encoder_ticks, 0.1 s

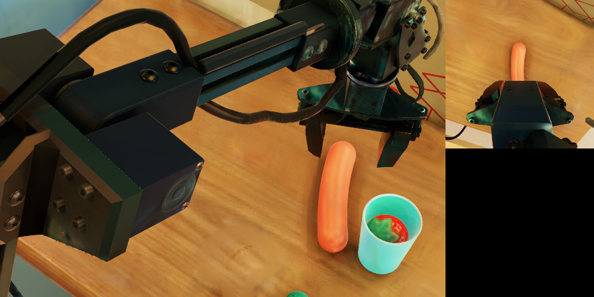R joints -8 22 -3 0 70 -35, 373 -54 97, 0 0 -100, 43 -90 0, 46. Camera 25 -178 595, 46 34 -82, 59 -81 0
1956,2301,2010,2051,2850,1654,46

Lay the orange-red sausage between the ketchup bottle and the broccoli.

1969,2330,2029,2052,2815,1663,46
